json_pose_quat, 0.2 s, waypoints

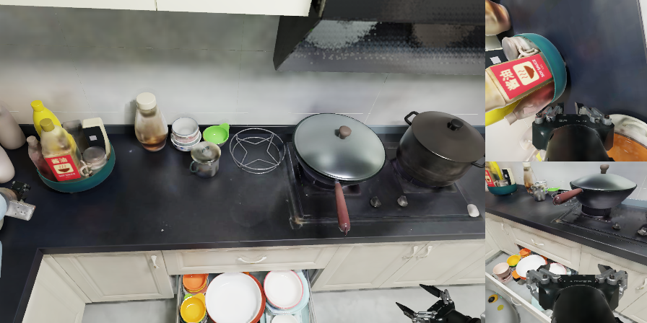R 295 -577 110, 72 38 -59, 47 -88 0, 104. L 656 598 133, 67 17 -72, -73 36 -59, 26. Camera 1 2 1070, 64 -10 -76, -6 -100 7
{"right": {"position": [0.295, -0.577, 0.110], "rotation": [0.109, -0.864, -0.216, -0.442], "gripper": 0.104}, "left": {"position": [0.656, 0.598, 0.133], "rotation": [0.344, -0.548, 0.749, -0.140], "gripper": 0.026}}

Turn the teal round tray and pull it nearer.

{"left": {"position": [0.681, 0.598, 0.134], "rotation": [0.349, -0.511, 0.781, -0.087], "gripper": 0.025}}
